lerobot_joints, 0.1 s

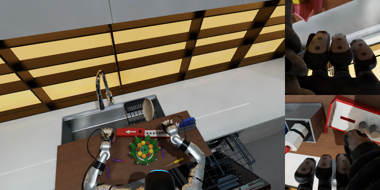R joints -79 -39 59 9 -30 36 65, 389 -89 105, -17 -1 -99, -97 -19 17, 3, tips 16 -98 138, 12 -110 135, 12 -90 92, 28 -90 92, 44 -95 87. L joints -27 75 -20 -10 33 23 -45, 350 298 84, 1 17 -99, 100 7 2, 65, tips -14 73 140, -15 157 134, 0 97 84, 14 99 85, 28 102 82. Camera -56 61 1038, 63 1 -78, 1 -100 -1
{"right_j1.pos": -78.7, "right_j2.pos": -38.6, "right_j3.pos": 59.3, "right_j4.pos": 8.6, "right_j5.pos": -30.1, "right_j6.pos": 35.5, "right_j7.pos": 64.7, "right_grip.pos": 3, "right_thumb_x.pos": 16.1, "right_thumb_y.pos": -98.1, "right_thumb_z.pos": 138.1, "right_index_x.pos": 11.5, "right_index_y.pos": -110.5, "right_index_z.pos": 135.1, "right_middle_x.pos": 11.7, "right_middle_y.pos": -90.4, "right_middle_z.pos": 92.2, "right_ring_x.pos": 28.1, "right_ring_y.pos": -90.2, "right_ring_z.pos": 92.3, "right_little_x.pos": 43.8, "right_little_y.pos": -94.5, "right_little_z.pos": 87.3, "left_j1.pos": -26.7, "left_j2.pos": 74.7, "left_j3.pos": -20.0, "left_j4.pos": -10.0, "left_j5.pos": 33.0, "left_j6.pos": 23.1, "left_j7.pos": -44.6, "left_grip.pos": 72, "left_thumb_x.pos": -13.6, "left_thumb_y.pos": 73.4, "left_thumb_z.pos": 139.8, "left_index_x.pos": -15.1, "left_index_y.pos": 157.4, "left_index_z.pos": 134.2, "left_middle_x.pos": 0.2, "left_middle_y.pos": 97.0, "left_middle_z.pos": 84.1, "left_ring_x.pos": 13.6, "left_ring_y.pos": 98.6, "left_ring_z.pos": 84.7, "left_little_x.pos": 28.4, "left_little_y.pos": 101.7, "left_little_z.pos": 81.8}

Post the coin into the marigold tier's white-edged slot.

{"right_j1.pos": -83.0, "right_j2.pos": -42.4, "right_j3.pos": 54.4, "right_j4.pos": 2.6, "right_j5.pos": -24.6, "right_j6.pos": 27.0, "right_j7.pos": 67.8, "right_grip.pos": 0, "right_thumb_x.pos": 16.0, "right_thumb_y.pos": -97.9, "right_thumb_z.pos": 138.2, "right_index_x.pos": 11.5, "right_index_y.pos": -110.6, "right_index_z.pos": 135.2, "right_middle_x.pos": 11.7, "right_middle_y.pos": -90.4, "right_middle_z.pos": 92.2, "right_ring_x.pos": 28.1, "right_ring_y.pos": -90.2, "right_ring_z.pos": 92.3, "right_little_x.pos": 43.8, "right_little_y.pos": -94.5, "right_little_z.pos": 87.3, "left_j1.pos": -26.7, "left_j2.pos": 74.7, "left_j3.pos": -20.0, "left_j4.pos": -10.0, "left_j5.pos": 33.0, "left_j6.pos": 23.1, "left_j7.pos": -44.6, "left_grip.pos": 75, "left_thumb_x.pos": -13.6, "left_thumb_y.pos": 73.7, "left_thumb_z.pos": 139.7, "left_index_x.pos": -15.0, "left_index_y.pos": 157.1, "left_index_z.pos": 134.3, "left_middle_x.pos": 0.2, "left_middle_y.pos": 97.0, "left_middle_z.pos": 84.1, "left_ring_x.pos": 13.6, "left_ring_y.pos": 98.6, "left_ring_z.pos": 84.7, "left_little_x.pos": 28.4, "left_little_y.pos": 101.7, "left_little_z.pos": 81.8}
